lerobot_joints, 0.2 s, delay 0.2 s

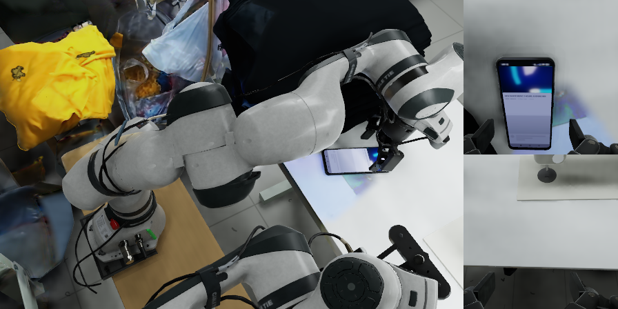R joints -1 -65 -10 -163 -6 127 -5, 347 -287 406, 49 0 -87, -1 -100 -1, 89. L joints 112 -42 -114 -81 -32 84 22, 563 6 300, -24 12 -96, -42 -91 -1, 89. Camera -8 -346 1218, 25 47 -85, 88 -47 0
{"right_j1.pos": -1.3, "right_j2.pos": -65.0, "right_j3.pos": -9.8, "right_j4.pos": -163.0, "right_j5.pos": -5.9, "right_j6.pos": 126.8, "right_j7.pos": -5.2, "right_grip.pos": 100, "left_j1.pos": 112.5, "left_j2.pos": -42.3, "left_j3.pos": -114.2, "left_j4.pos": -81.2, "left_j5.pos": -31.8, "left_j6.pos": 84.3, "left_j7.pos": 22.2, "left_grip.pos": 100}

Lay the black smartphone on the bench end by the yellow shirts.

{"right_j1.pos": -1.3, "right_j2.pos": -65.0, "right_j3.pos": -9.8, "right_j4.pos": -163.0, "right_j5.pos": -5.9, "right_j6.pos": 126.8, "right_j7.pos": -5.2, "right_grip.pos": 100, "left_j1.pos": 113.2, "left_j2.pos": -42.8, "left_j3.pos": -114.5, "left_j4.pos": -80.4, "left_j5.pos": -32.1, "left_j6.pos": 84.0, "left_j7.pos": 22.4, "left_grip.pos": 100}
